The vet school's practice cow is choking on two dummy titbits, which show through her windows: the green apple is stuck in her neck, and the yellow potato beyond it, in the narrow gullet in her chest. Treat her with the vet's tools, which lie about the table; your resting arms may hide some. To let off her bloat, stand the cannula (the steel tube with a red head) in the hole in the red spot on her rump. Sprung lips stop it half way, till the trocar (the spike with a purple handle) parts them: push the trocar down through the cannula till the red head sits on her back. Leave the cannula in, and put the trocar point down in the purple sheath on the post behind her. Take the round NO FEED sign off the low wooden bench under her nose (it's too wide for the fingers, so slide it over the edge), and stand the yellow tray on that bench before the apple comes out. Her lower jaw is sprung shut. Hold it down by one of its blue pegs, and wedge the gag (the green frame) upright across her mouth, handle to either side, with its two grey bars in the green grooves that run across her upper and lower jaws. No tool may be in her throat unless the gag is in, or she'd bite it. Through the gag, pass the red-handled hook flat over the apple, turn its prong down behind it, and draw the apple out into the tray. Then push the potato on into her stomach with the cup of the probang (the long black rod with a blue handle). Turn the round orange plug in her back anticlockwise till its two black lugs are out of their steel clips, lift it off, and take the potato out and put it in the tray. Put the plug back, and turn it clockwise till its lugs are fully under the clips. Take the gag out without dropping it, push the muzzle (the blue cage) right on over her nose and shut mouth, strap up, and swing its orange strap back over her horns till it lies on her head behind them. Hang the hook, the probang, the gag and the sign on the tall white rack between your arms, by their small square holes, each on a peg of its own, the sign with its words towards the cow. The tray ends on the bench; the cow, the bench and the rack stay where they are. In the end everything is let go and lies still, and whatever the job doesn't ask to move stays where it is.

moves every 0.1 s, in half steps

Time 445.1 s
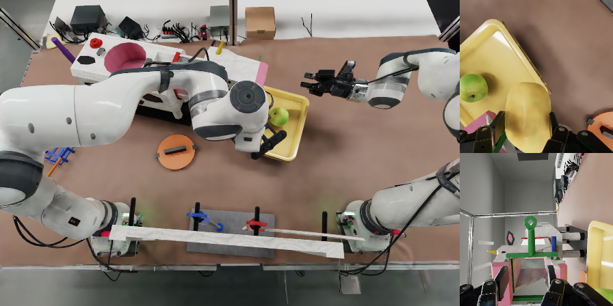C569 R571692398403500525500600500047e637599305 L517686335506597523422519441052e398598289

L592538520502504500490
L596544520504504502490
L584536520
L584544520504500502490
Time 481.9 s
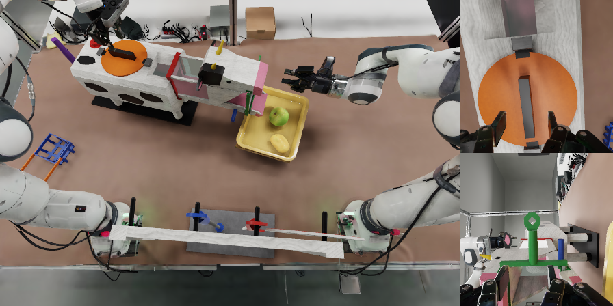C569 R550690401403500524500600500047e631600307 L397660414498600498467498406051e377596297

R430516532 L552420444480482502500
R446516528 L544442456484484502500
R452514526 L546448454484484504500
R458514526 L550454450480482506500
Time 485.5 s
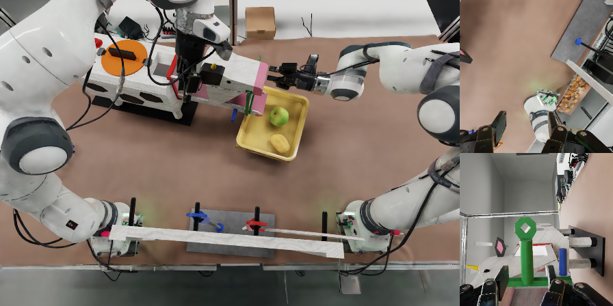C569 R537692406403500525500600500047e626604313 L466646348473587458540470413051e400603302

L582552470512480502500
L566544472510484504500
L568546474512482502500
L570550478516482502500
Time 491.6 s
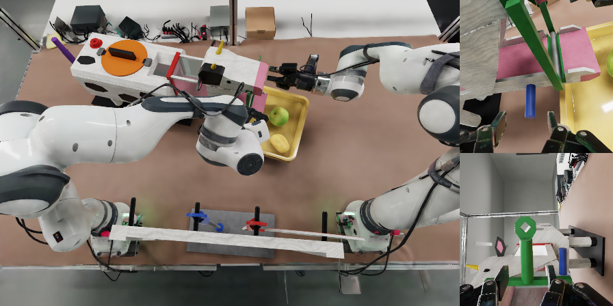C569 R537692406403500525500600500047e626604313 L504701358490569571590537477051e406600286

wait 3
R486498504
R470498510
R454496514
R442494520
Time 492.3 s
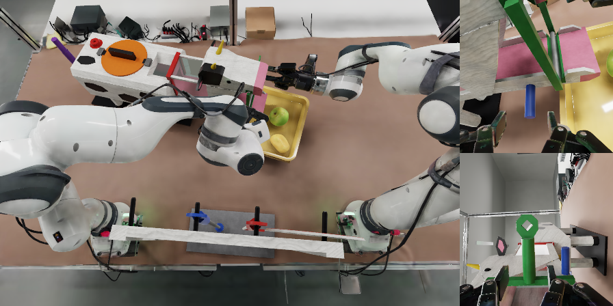C569 R535691406403499524499600500047e626604313 L504701358490569571590537477051e406600286

R450500522
R450506524
R454510526
R456512528
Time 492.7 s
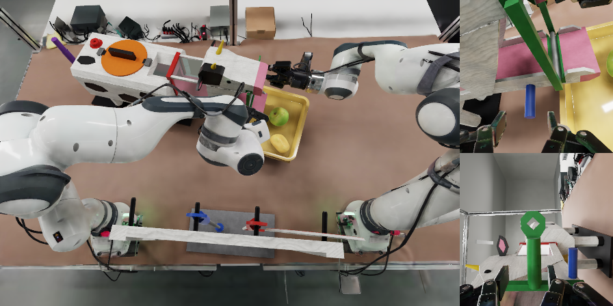C569 R530689406403499524499600501047e625604312 L504701358490569571590537477051e406600286

R460516528
R462518528
R464518528
R462518530
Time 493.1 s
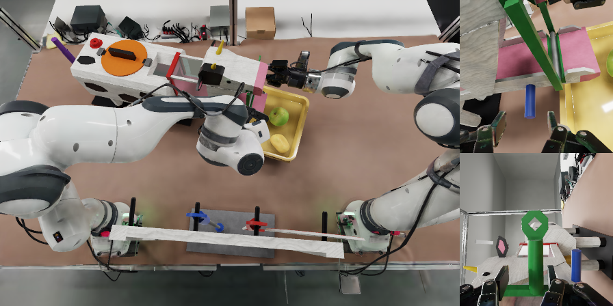C569 R527688407403499524499600501047e624604313 L504701358490569571590537477051e406600286

R462518530
R460518528
R466518526
R472520524
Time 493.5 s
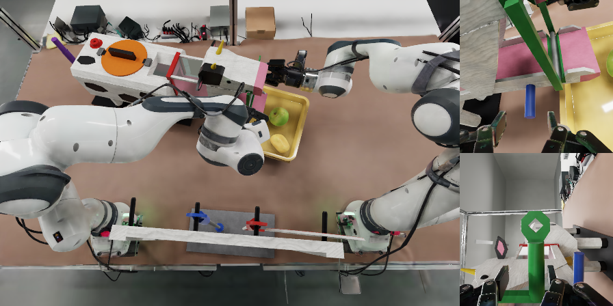C569 R524688408403499524499600501047e623605313 L504701358490569571590537477051e406600286

R478520524
R480520524
R480518522
R480518522
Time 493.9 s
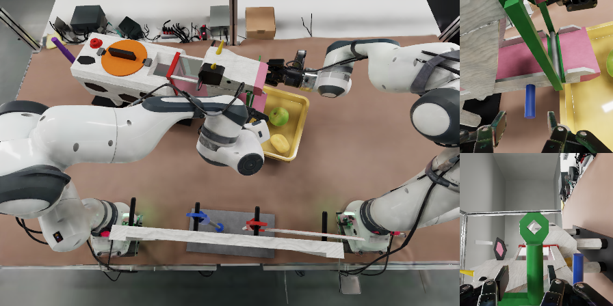C569 R524688408403499524499600501047e623605314 L504701358490569571590537477051e406600286

R482516518
R484514516
R486512514
R488510514
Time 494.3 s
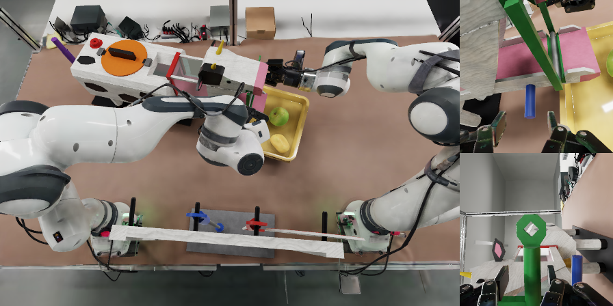C569 R523689409403499524500600501047e622606315 L504701358490569571590537477051e406600286

R488510514
R488510514
R488510512
R488512512
R488512512
R488512512
R488512512
R488510512
R488510512
R492506508
R494504506
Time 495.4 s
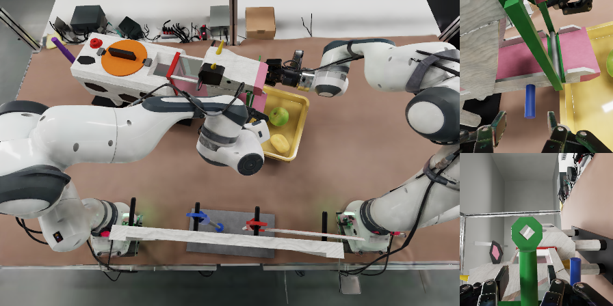C569 R522690410403500524500600500047e622607316 L504701358490569571590537477051e406600286

R496502506
R498502504
R498502504
R498502504
R498502504500500498460 L496512512
R498502504500500498460 L494524526
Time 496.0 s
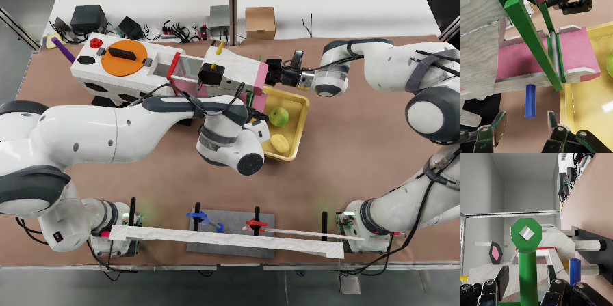C569 R522690410403500525500600500040e622607316 L503701359490569571590537477051e406600286

R498502502500500500460 L494524526
R496502502500500500468 L496534532
R496500500500500500480 L500540532
R498500500500500500480 L502542532
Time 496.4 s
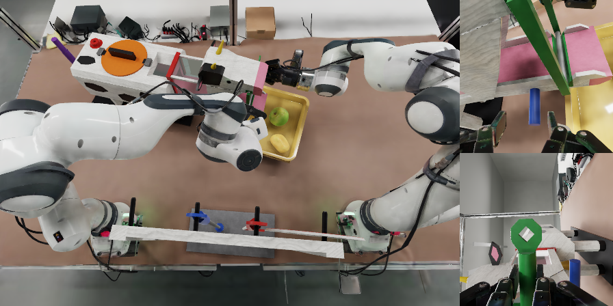C569 R522690410403500525500600500021e622607316 L502703363489569572590538478051e407601287

R498500500500500500480 L504538526
L506534524
L508528520
L508526520
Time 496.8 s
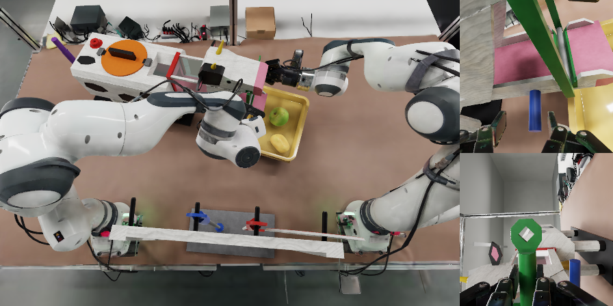C569 R522690410403500525500600500021e622607316 L501706365488569571589539477051e408601289

L508526520500500494500
L508528522500500494500
L510526520500500494500
L510524514
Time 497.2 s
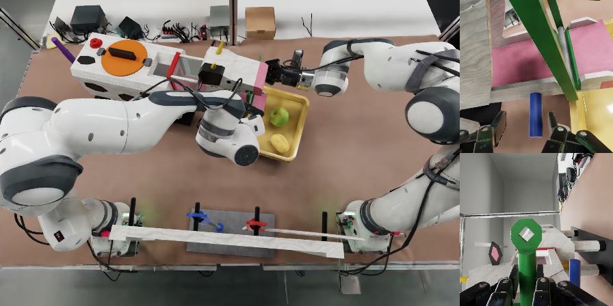C569 R522690410403500525500600500021e622607316 L500708367488569572589539477051e409602289

L512520510
L512516508500500494500
L512514508500500494500
L512514508500500494500
L512514508
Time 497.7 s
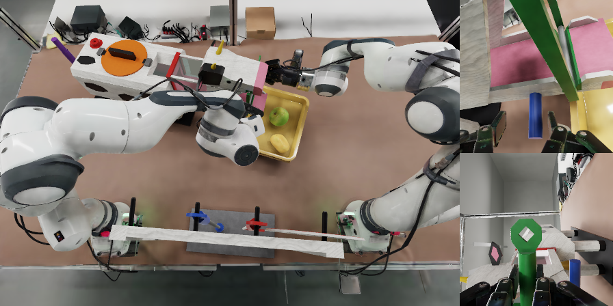C569 R522690410403500525500600500021e622607316 L500709368489569572589539477051e409602290

L512514508
L510514506
L506510506
L506506504
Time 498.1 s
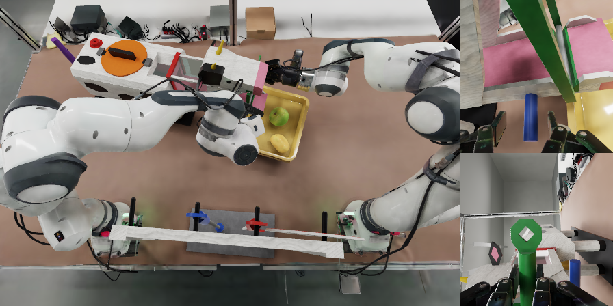C569 R522690410403500525500600500021e622607316 L501711368490569571590537477051e409603291

L504500502
L504496500
L502496500
L502496500
L502496500
L502496500
L502496500
hold
L500498500500500500460
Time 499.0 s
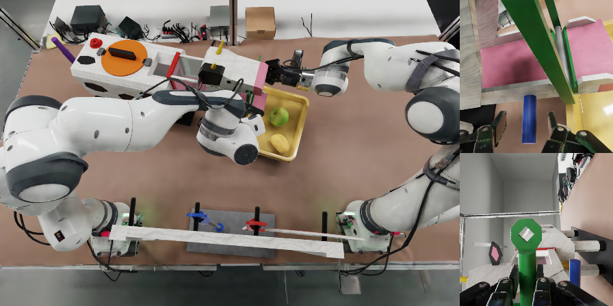C569 R522690410403500525500600500021e622607316 L502711369490569571590536477050e410603291

L500498498500500500460
L500498498500500500460
L500498498500500500467
L496498500500500502481
